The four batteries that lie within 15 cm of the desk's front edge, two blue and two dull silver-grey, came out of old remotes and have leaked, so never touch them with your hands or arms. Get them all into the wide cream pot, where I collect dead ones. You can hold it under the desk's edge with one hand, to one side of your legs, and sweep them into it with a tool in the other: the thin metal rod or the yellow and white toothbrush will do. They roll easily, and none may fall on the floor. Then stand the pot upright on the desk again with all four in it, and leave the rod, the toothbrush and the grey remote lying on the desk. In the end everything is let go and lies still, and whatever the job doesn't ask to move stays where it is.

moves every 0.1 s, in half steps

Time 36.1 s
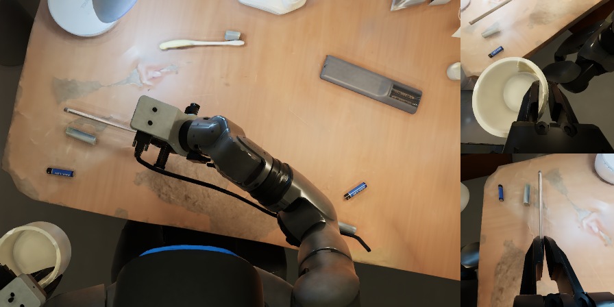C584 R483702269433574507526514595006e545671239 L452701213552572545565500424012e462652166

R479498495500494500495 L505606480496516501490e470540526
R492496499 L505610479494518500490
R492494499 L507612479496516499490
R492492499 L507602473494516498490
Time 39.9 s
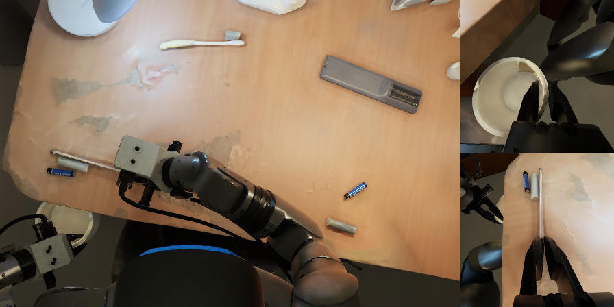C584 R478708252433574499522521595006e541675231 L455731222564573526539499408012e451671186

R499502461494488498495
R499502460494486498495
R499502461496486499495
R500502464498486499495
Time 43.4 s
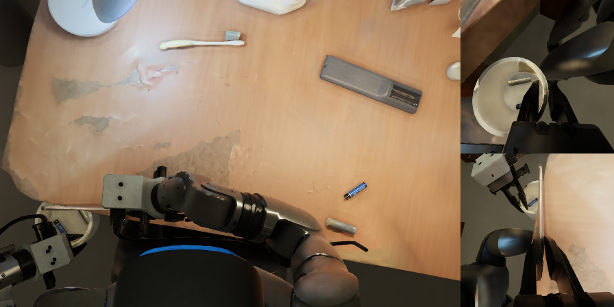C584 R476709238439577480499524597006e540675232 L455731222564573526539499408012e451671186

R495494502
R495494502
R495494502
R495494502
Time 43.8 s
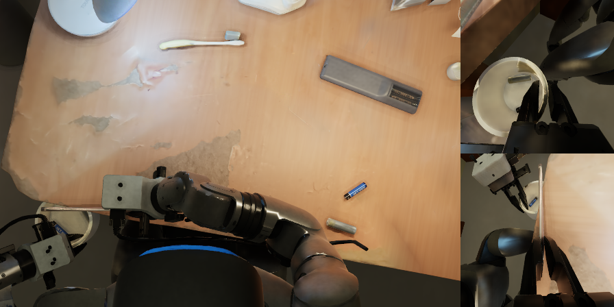C584 R476709238439576480498524597006e540675233 L455731222564573526539499408012e451671186

R495494502
R497496503
hold
hold
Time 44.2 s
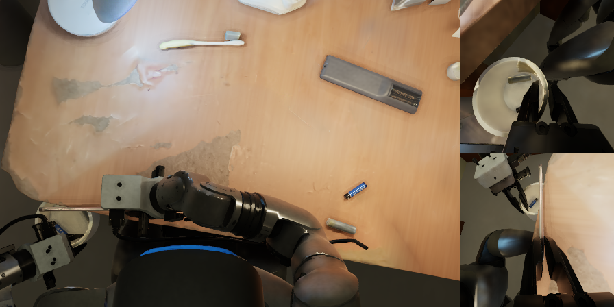C584 R475709238438576480497524597006e540674233 L455731222564573526539499408012e451671186

hold
hold
R507494515499500502495 L500502483500496500490
R515486529501500504495 L497504465500492500490
R527480552501498509495 L495508441499484502490
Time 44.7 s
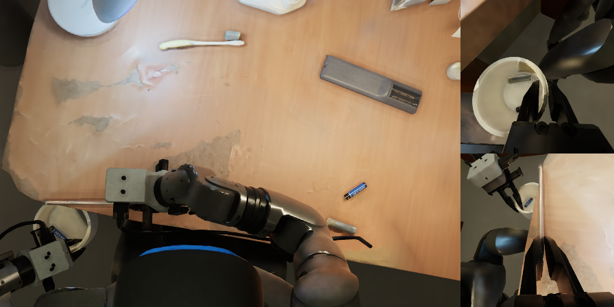C584 R477707241437575480497523597006e543673235 L454731219562573528542499409012e452670184

R533474562502496511495 L495508428500480500490
R537482583511492510495 L496484437500480500490
R536492591518490508495 L495458454500480500490
R535502601526486509495 L494428485502480501490
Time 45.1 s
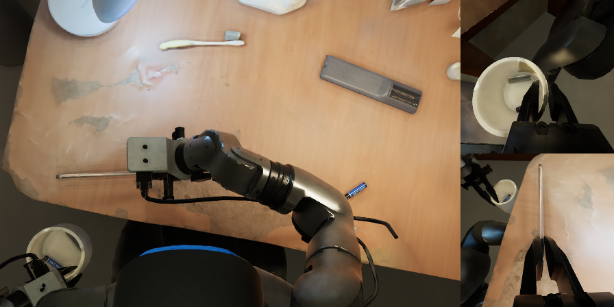C584 R483705255434573482490516598006e549669241 L453727208558573534552499415012e455665177

R537506606531484509495 L494414504503482499490
R529514588527486507495 L493396519503482499490
R523522567520490505495 L495386520503482499490
R514524539512496502495 L495380520503482499490
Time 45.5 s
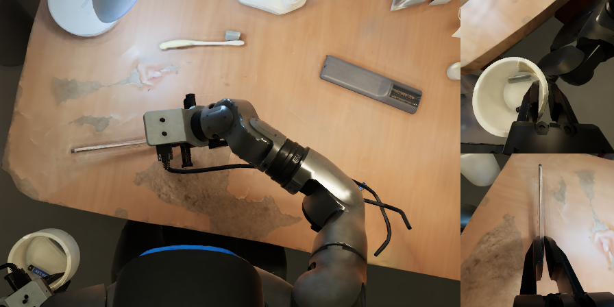C584 R488708268433573486482502598006e552665245 L452710209555573540560499420012e458653168

R509520522506500500495 L495378520503482499490
R504512512 L500388536503486499490e500414477
R505506510 L507400553502492501490e487424489
R506504508503502499527 L521442588502506501490
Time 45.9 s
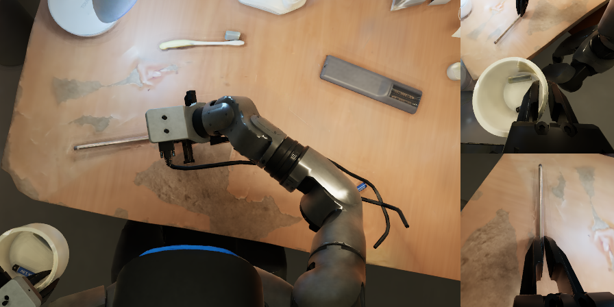C584 R488710269433573486480501598009e551665245 L453692215553573543564499423012e457641165

R506502508503502499527 L530478610502516501490
R512480508503502499520 L537500619500522500490
R519460511 L542508612496520499490
R546438507501510498519 L556510602494516498490
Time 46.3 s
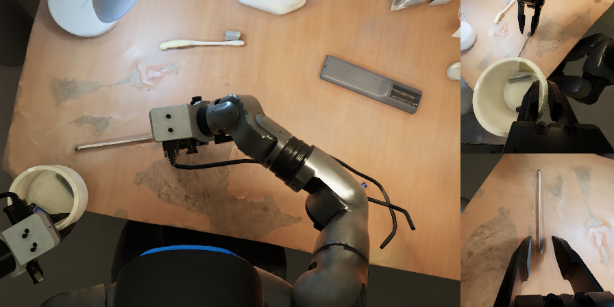C584 R491706270434574488481500598037e555664244 L460690237559572536551502414012e441646176

R566430504500518500518 L567512593494514500490
R602440499498530499510 L582512575492508499490
R616452494497536501500 L589514560492504499490
R630460496500542500500 L589516541490502499490
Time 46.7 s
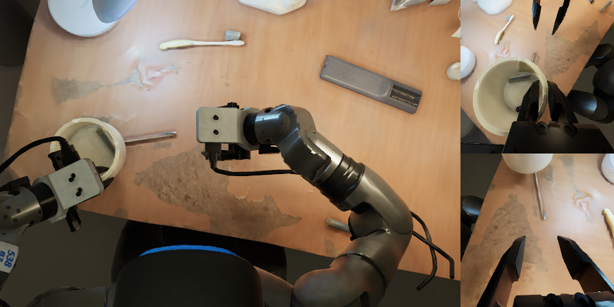C584 R510699268434575497499503600050e569660236 L474690253562572533544502410012e431653197

R625458499504542501500 L586520528489500501490
R630458505506542500500 L584520521489500502490
R631456507506542500500e551460408 L586520521489502502490
R632456510506542500500e538458409 L596520527490504503490
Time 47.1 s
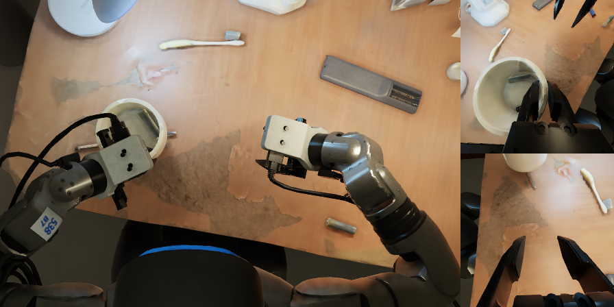C584 R531695265436576511521504598050e581655222 L488690260563571531544501410011e433662214

R637458507507542498500 L605520534492504504490
R629458513508538496500 L607522539494502506490
R616462513508534496500 L606520543495502509490
R571472514507522498500 L601518552497500509490e598504583
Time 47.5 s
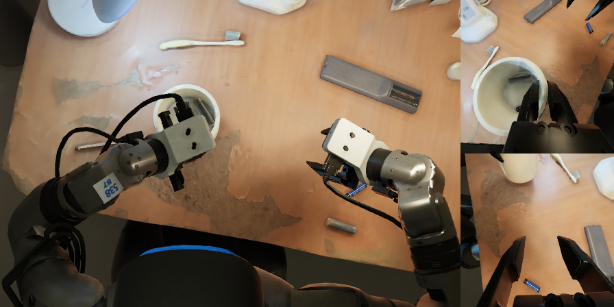C584 R553690264441577526544503590050e584648208 L511692267564572526541497409011e452672235

R538482511505512498500 L603514557499500508490e593486573
R514490509 L586522545
R511496504 L571526533
R512498502 L534528524506500502490
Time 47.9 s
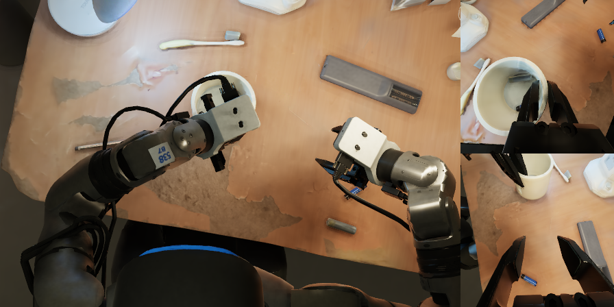C584 R555689265442576529547502588050e584647207 L524698273561576524541495409011e463671242

R512498502 L521520518509500499490
R508498501 L514510513509502499490
L507512509506502500490
L503510503
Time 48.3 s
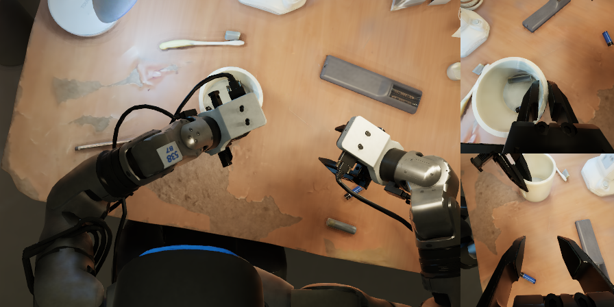C584 R556688266443576530547501588050e585647207 L526700275563573527541498409012e464671242

L499508502
L496508499
L496508499
L496508499
L496508499
L496508499
L496508499
L500506500499500504521
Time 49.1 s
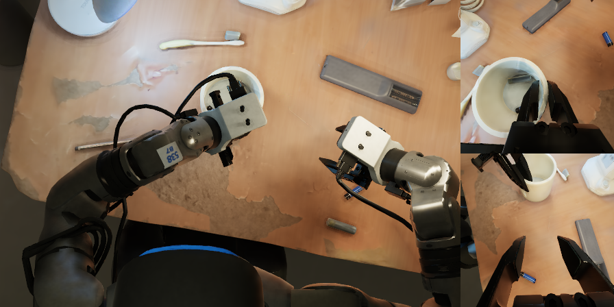C584 R556688266443577530548501588050e585647207 L527700275564572527541498409014e464671242

L502504501500500500521
L500486500500500500516
L504458506
L498436506
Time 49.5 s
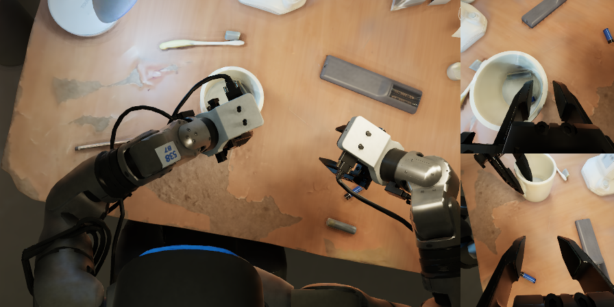C584 R556688266443577530548501588050e585647207 L525700274562574525542496409031e463671242

L499420504507502498500
L460434494505506498505
L419456489504510499505
L390476483504512499500
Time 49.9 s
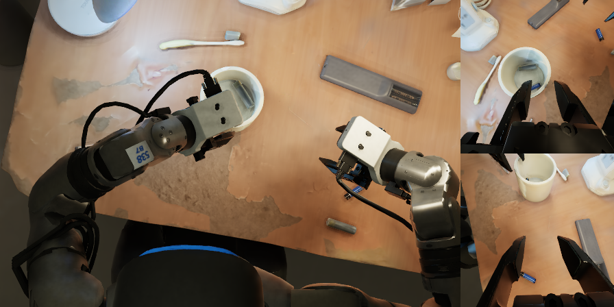C584 R556688266443577530548501588050e585647207 L514693273561575524540497408036e455667242

L398478477506518494500
R475500504 L403482479507518492500
R451500508499500497500 L408486485510518491500
R414500515 L415492490511516491500
